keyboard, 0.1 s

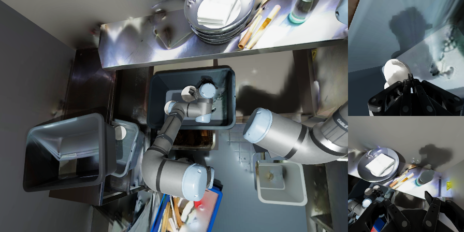R 240 485 461, -14 87 48, 96 1 27, 87. L -185 1094 378, -35 91 23, 76 41 -51, 4. Camera 1206, -29 93 22, 96 29 0

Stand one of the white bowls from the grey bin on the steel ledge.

L> a1 r7 s1 x4
